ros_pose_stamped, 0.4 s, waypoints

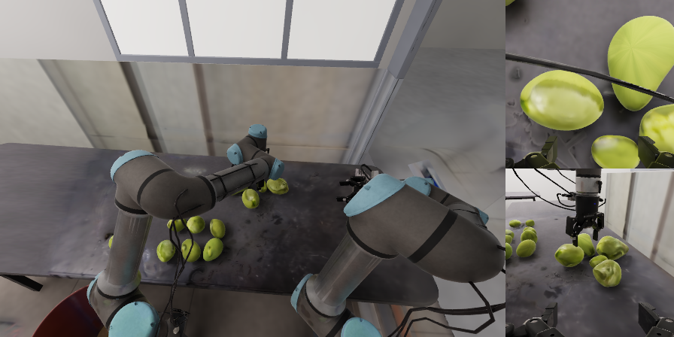R 531 -352 191, 29 83 -47, 95 -32 1, 87. L 633 6 98, -4 0 -100, 94 34 -3, 88. Camera -102 -17 949, 70 4 -71, 6 -100 1
right_pose: {position: {x: 0.5315, y: -0.3520, z: 0.1912}, orientation: {x: -0.697, y: -0.500, z: -0.419, w: 0.297}}
right_gripper: {position: 0.0874}
left_pose: {position: {x: 0.6329, y: 0.0056, z: 0.0984}, orientation: {x: -0.574, y: -0.819, z: 0.008, w: 0.016}}
left_gripper: {position: 0.0876}

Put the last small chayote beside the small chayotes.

right_pose: {position: {x: 0.5315, y: -0.3520, z: 0.1913}, orientation: {x: -0.697, y: -0.500, z: -0.419, w: 0.297}}
left_pose: {position: {x: 0.6806, y: -0.0314, z: 0.0951}, orientation: {x: -0.759, y: -0.651, z: 0.008, w: 0.021}}
